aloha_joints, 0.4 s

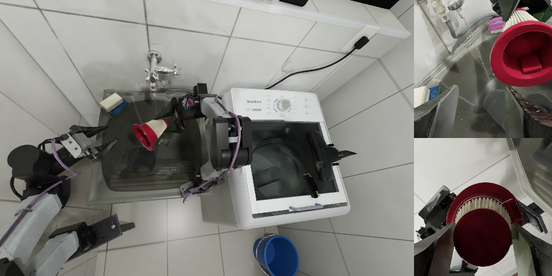R joints -16 89 52 -43 -66 34, 275 -141 169, 33 85 -41, -49 -22 -84, 59. L joints -9 66 22 46 61 15, 268 38 215, 33 -94 1, -90 -32 -28, 49. Camera -50 -39 783, 29 -36 -89, -43 -88 22
[-0.164, 1.156, 0.379, 0.799, 1.063, 0.261, 0.57, -0.283, 1.546, 0.903, -0.752, -1.144, 0.585, 0.68]

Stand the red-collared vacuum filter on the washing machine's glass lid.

[0.036, 1.112, 0.548, 0.312, 1.150, 0.296, 0.58, -0.313, 1.515, 1.055, -0.961, -0.900, 0.486, 0.40]
